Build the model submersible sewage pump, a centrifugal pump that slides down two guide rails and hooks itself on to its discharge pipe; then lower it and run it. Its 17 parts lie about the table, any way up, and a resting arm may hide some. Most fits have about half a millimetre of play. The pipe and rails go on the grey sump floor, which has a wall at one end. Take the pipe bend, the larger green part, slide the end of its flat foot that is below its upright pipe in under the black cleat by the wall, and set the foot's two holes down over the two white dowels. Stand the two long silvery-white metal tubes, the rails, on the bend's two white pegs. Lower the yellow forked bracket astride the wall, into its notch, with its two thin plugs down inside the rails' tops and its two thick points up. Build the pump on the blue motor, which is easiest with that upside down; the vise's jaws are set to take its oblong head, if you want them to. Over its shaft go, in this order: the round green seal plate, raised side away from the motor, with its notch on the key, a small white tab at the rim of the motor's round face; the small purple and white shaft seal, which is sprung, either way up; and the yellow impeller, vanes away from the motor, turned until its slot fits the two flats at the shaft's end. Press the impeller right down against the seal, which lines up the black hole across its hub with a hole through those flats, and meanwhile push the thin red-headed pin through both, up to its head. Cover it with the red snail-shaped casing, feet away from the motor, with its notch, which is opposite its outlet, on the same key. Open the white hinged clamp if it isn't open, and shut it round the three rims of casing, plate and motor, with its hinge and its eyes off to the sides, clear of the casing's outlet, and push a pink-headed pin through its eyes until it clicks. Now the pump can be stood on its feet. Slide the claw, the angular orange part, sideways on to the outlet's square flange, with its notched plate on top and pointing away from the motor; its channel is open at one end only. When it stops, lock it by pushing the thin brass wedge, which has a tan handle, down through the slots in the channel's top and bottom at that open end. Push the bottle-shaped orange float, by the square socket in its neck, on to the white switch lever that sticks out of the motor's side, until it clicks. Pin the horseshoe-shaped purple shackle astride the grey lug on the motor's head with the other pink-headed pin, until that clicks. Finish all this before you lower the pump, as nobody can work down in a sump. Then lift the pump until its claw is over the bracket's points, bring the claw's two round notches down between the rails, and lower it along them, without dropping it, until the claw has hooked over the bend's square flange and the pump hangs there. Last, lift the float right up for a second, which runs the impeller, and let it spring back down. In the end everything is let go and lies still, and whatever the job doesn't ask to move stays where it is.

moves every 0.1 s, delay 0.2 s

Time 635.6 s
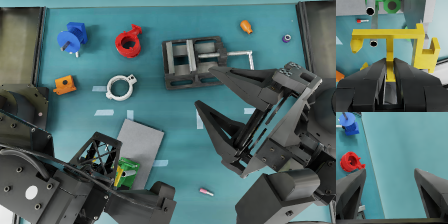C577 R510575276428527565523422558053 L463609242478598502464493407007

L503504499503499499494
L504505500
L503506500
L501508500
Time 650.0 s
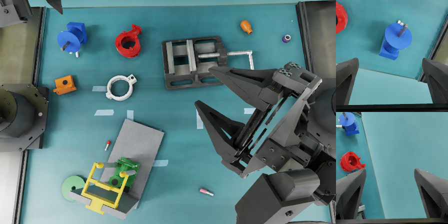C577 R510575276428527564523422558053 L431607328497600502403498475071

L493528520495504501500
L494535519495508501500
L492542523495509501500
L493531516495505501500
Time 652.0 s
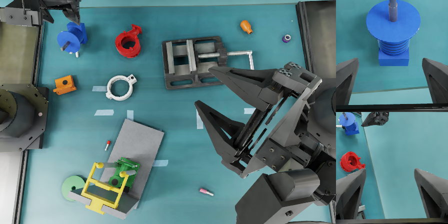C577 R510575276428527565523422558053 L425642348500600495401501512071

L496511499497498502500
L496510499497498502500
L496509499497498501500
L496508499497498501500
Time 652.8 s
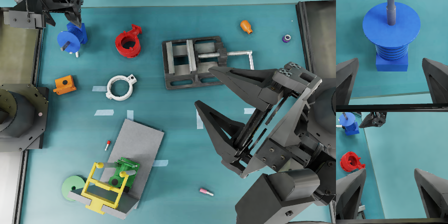C577 R510575276428527564523422558053 L424645348499600494401500511071

hold
hold
hold
L500509500
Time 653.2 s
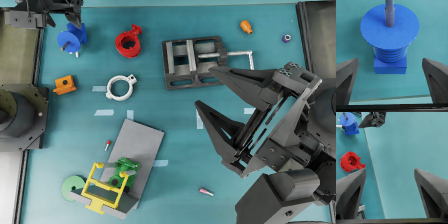C577 R510575276428527564523422558053 L424646348499600492401500510071

L500518499
L501522498499500499500
L501515498
L500513499
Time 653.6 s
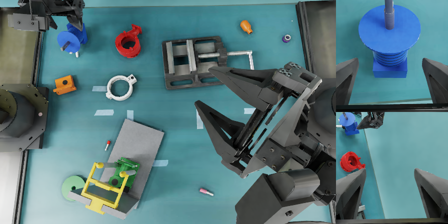C577 R510575276428527564523422558053 L424649348499600492401500510071

L500512499
L500512498
L500510499
L500509498
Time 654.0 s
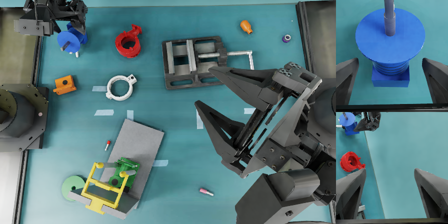C577 R510575276428527564523422558053 L424654348500600491400501510071

L500509498
L500509498
L500508498
L500505498
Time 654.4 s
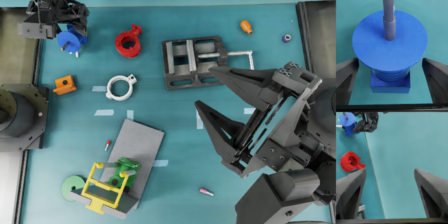C577 R510575276428527564523422558053 L424657348500600491400501510071

L500503498
L500502498
hold
hold
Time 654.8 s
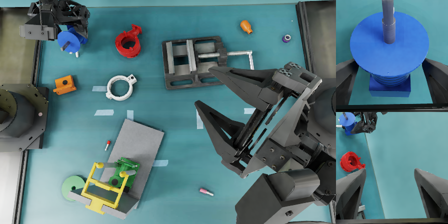C577 R510575276428527564523422558053 L424658347500600491400501510071

hold
hold
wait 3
L501499500500500500464
L500499500500500500464
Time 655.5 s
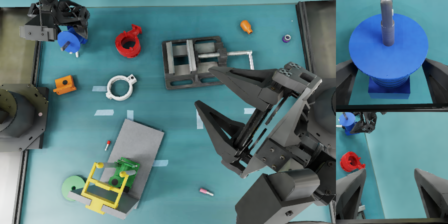C577 R510575276428527564523422558053 L424659347500600491400501510071

L500499500500500500477
L500499500500500500489
L500499500500500500489
L500499500500500500489
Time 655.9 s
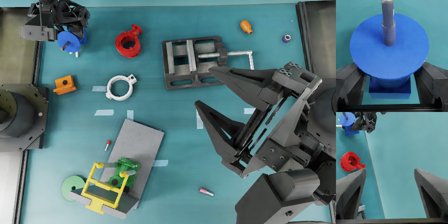C577 R510575276428527564523422558053 L424659347500600491400501510048

hold
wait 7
L502487500501497500490
L502474500502495501490
L506468502506488501490
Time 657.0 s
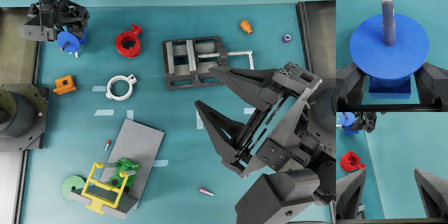C577 R510575276428527564523422558053 L424658347500600490400500509048

L509470503508483501490
L511473503509480501490
L511474502509480501490
L513474502510480501490
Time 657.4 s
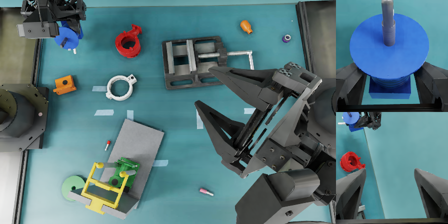C577 R510575276428527564523422558053 L425650346498600495400498493048

L513475502510480500490
L515476502510480499490
L516477502510480499490
L520478501510480498490
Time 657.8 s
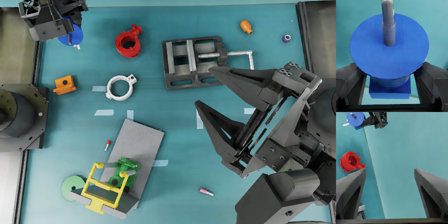C577 R510575276428527564523422558053 L428643345495600504406497467048

L521479501511480498490
L523482500511480497490
L524484500511480496490
L525486500511480496490
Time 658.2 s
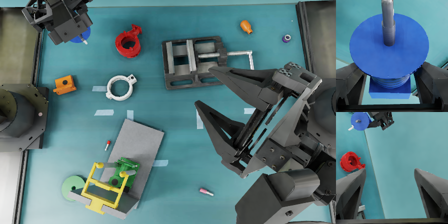C577 R510575276428527564523422558053 L433638344493599513418502443048

L525487500511480496490
L526490500511481495490
L526492499510481495490
L527494499510481495490
